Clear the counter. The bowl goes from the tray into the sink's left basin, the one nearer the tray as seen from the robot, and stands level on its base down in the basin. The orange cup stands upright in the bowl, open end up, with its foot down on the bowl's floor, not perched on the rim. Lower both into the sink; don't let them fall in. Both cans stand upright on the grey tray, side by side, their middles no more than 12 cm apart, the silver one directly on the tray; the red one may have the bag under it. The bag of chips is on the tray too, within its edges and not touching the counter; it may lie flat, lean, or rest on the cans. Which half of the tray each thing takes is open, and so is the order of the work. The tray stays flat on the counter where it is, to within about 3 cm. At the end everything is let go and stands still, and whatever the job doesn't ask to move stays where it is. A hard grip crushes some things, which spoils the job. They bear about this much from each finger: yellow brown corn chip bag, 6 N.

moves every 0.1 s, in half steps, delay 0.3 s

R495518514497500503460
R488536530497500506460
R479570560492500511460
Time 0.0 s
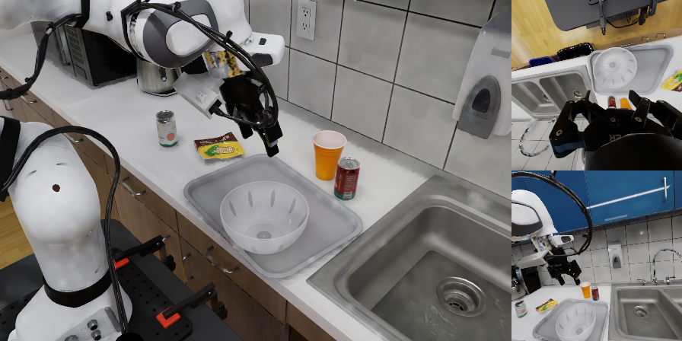C536 R508615424526596506448509585088e390531358

R471596588490500516469
R465618611488500519478
R464632621486502523487
R467634621486502523500
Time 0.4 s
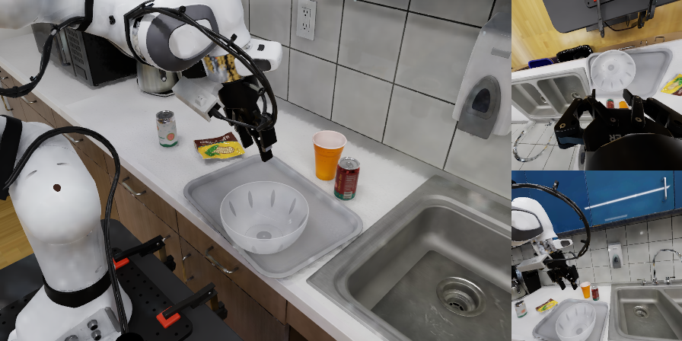C536 R505620428524597504446510584062e394529360

R473630621486504523500
R484616601489504520500
R490606585492504517500
R501582559497504511500
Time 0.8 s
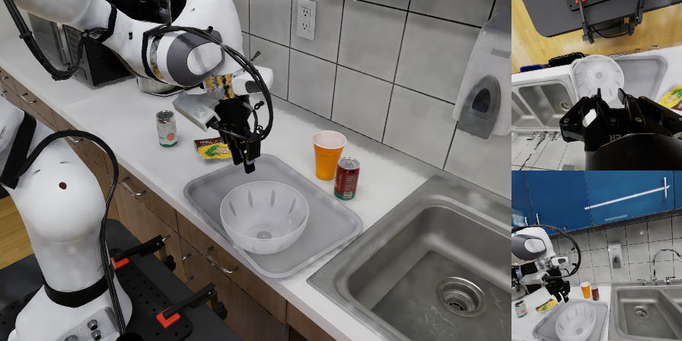C536 R497641444513599496444511582045e411521374

R505562541499504507500
R506534528
R507514521
R507500518
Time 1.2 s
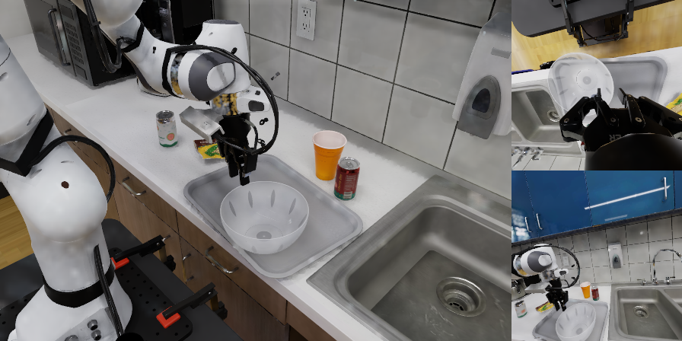C536 R495655452506599492443510582045e426519387

R506496517
R506496514
R504496513
R503498511
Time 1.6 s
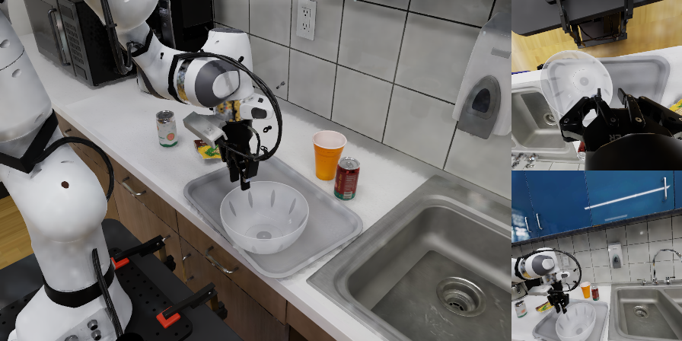C536 R495657453505599491443510582045e429519390

R503500508
R501502504
hold
hold
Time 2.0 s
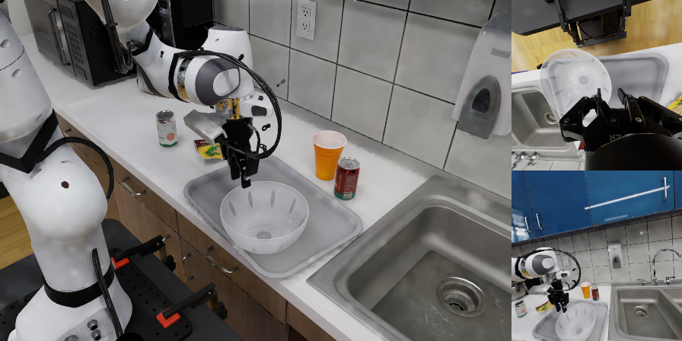C536 R496656454506600492444510583045e429519390

hold
hold
hold
R501514499
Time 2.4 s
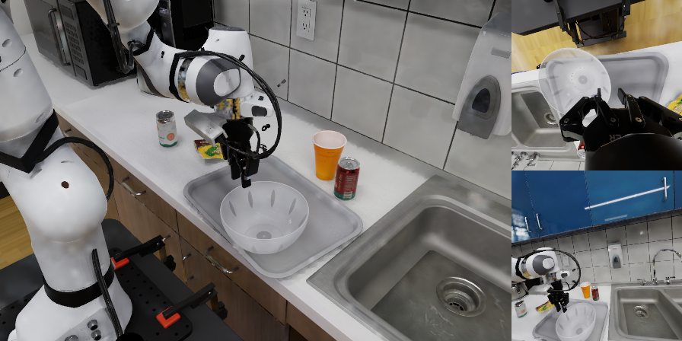C536 R496657455505600492445510583045e430519391

R501528499
R503544497
R503556494
R503550491
R503542489
R504526487500502500460
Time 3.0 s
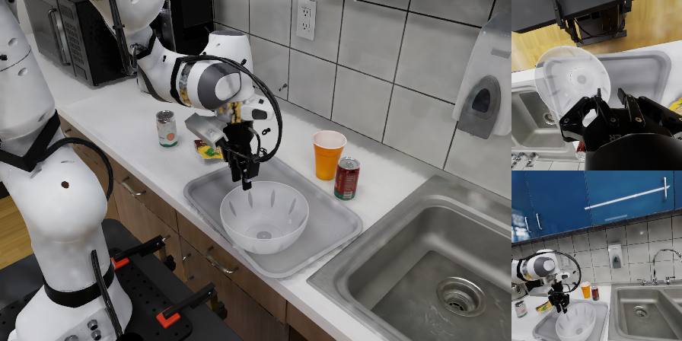C536 R496661456506600492444510582045e433520393

R504512487500502500460
R504504487501502499460
R507500487501500499467
R505498486501500499476
